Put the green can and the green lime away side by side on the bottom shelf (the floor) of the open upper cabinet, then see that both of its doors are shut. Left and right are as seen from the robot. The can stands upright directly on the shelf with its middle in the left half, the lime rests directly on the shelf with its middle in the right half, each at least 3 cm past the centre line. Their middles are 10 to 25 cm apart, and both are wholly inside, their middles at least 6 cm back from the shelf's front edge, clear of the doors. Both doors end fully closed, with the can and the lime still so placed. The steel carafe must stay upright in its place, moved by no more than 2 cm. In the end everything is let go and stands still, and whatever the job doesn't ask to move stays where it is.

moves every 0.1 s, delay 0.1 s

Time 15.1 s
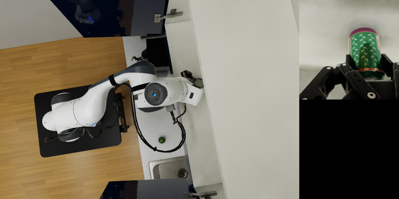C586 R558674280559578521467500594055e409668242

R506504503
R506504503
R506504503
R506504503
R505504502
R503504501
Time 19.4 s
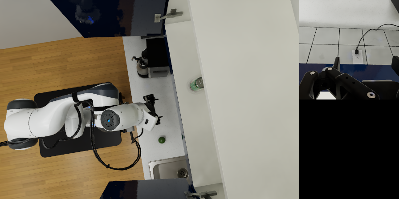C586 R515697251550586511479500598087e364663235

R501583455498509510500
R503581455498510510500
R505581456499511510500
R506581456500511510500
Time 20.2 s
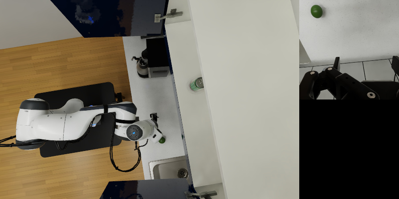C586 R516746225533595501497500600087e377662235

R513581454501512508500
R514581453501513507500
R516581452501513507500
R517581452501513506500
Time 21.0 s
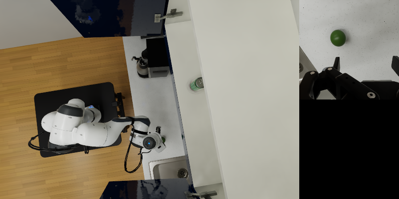C586 R520793198519598495519501598087e410669229

R524575456503513504500
R522560464503511503500
R519547471502509502500
R516528482502506501500
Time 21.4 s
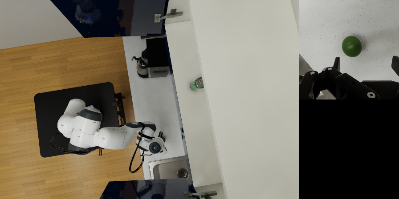C586 R523813187514599494529501596087e426678225

R512514490502504500500
R510505495502504499500
R507501497502503499500
R505500497502503499500
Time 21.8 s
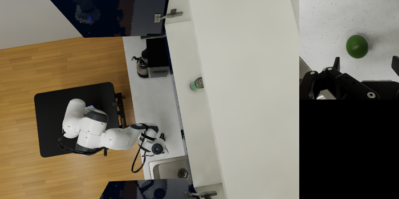C586 R525818184513599494531502595087e431683223

R504501498502503500500
R503502498502502500500
R501503498
R500502499
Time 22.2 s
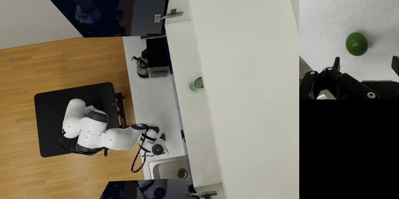C586 R527818183514599495533500594087e432683223

hold
hold
hold
hold
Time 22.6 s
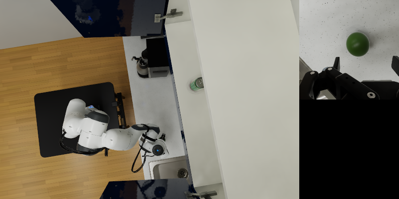C586 R527819183513599495534500594087e432684222

hold
hold
R501513499
R502527497
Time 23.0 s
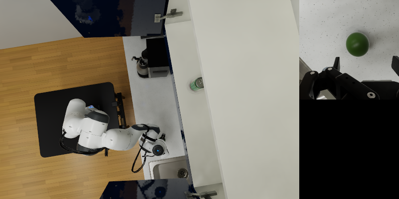C586 R527819183513599496533500594087e433685222

R505543495
R509553493
R512556492
R513554492
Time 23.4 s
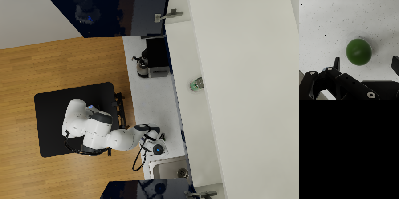C586 R526829183511599497533499594087e437689220

R513547493
R513540494
R512526495498500497500
R510514496498500497500
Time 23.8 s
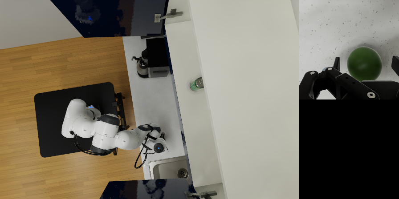C586 R527842182511599497533499594087e444698218

R508505497
R507500497
R505499498
R504500498
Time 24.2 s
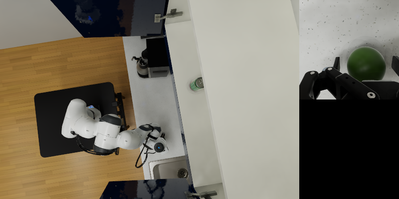C586 R529845181512599496533500594087e445700217

R502501499
hold
hold
hold
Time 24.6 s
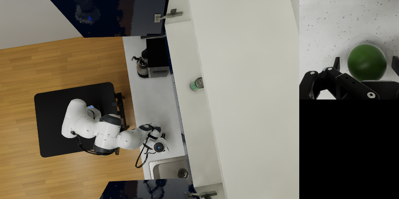C586 R530845181513599495533500594087e445701217

hold
hold
hold
R499499501500501501460
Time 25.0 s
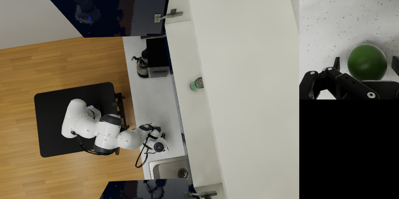C586 R530845181513599495533500594087e446701217

R499499501500501501460
R499499501500501501460
R499499501500501501460
R499499500500501501460
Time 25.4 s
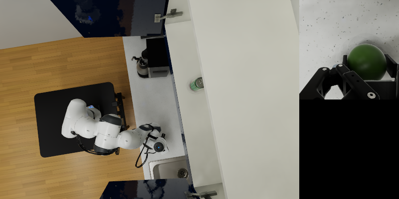C586 R530845181513599495533500594060e446701217

R499499500500501501460
R499499500500501501460
R499499500500500501460
hold
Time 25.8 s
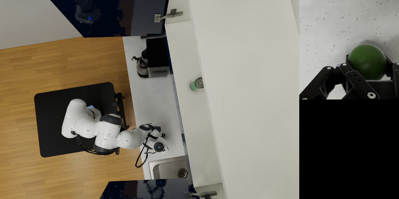C586 R530845181513599495533500594055e446701217

hold
hold
hold
R498486500
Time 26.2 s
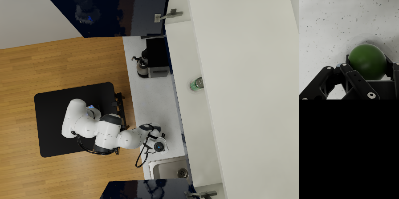C586 R530845181513599495533500594055e446701218

R497472500
R494447503
R490426506500499499490
R485409512500498498490
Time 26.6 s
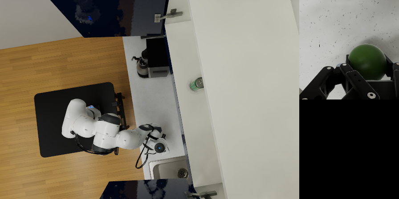C586 R530838181512599495533500594055e443696219

R481401518499496497490
R478400524498494495490
R477402528497492494490
R476405531497491494490
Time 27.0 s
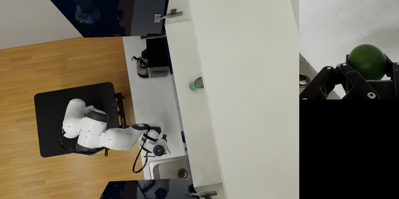C586 R530811185517599496531499595055e429681224

R477407532497491493490
R478407531497491492490
R480408531496490492490
R481408530496490491490
